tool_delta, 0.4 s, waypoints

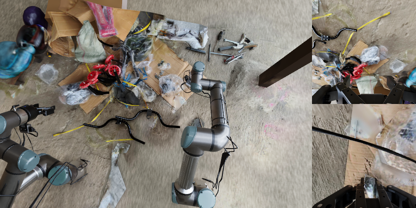R 276 1312 525, 0 100 0, -80 0 61, 23. L -605 914 239, 6 87 49, -99 0 13, 88. Camera 1344, 0 96 27, 100 0 0

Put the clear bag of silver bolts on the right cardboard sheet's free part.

R501500502500500500518
